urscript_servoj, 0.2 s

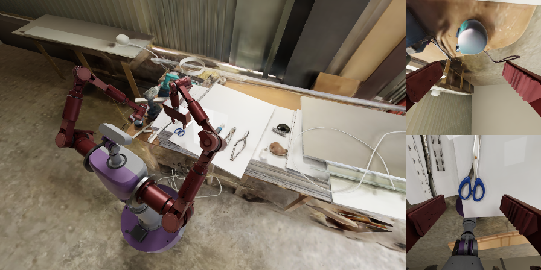R joints 47 89 -5 -64 124 101 65, 421 -53 329, 1 1 -100, 0 -100 -1, 75. L joints 131 -81 -117 -107 -105 67 24, 415 388 116, 6 58 -81, -100 9 -1, 85. Camera -90 -563 1241, 47 31 -82, 55 -84 0
servoj([0.8146, 1.5499, -0.0853, -1.1200, 2.1594, 1.7665, 1.1361]) # right
rq_move(47) # right
servoj([2.2934, -1.4121, -2.0436, -1.8678, -1.8349, 1.1623, 0.4195]) # left
rq_move(19) # left

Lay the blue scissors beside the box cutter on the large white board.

servoj([0.7841, 1.5450, -0.1145, -1.1746, 2.1528, 1.7109, 1.2016]) # right
rq_move(12) # right
rq_move(18) # left
